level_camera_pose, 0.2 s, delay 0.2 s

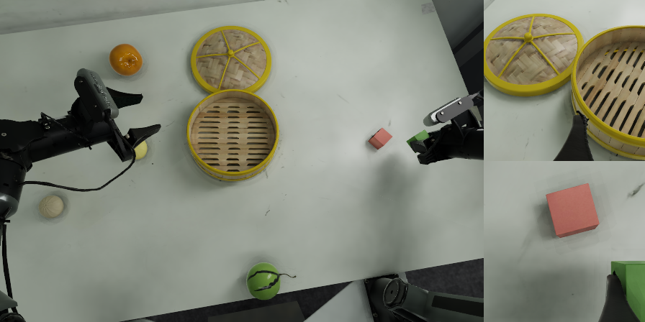R 413 667 230, -23 91 34, 86 3 50, 29. L -181 539 240, 68 55 49, 53 9 -84, 63. Camera 748, 0 96 27, 100 0 0
R603667307477591534586503550029 L455635310568555549553509416063

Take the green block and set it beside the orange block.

R604667308478591535587502549000 L455635310568555549553509416064
